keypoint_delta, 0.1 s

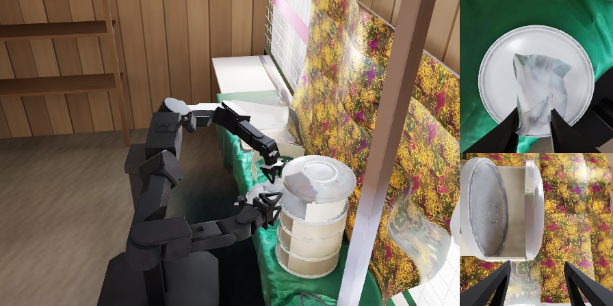R 164 980 1143, 74 -4 67, -3 -100 -2, 60. L 207 1264 1626, 21 96 -18, -67 0 -75, 31. Base. Camera 1397, 0 56 83, 100 0 0

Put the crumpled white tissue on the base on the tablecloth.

R500500500500504500500495500 L500526500508499508494499493 B500500500
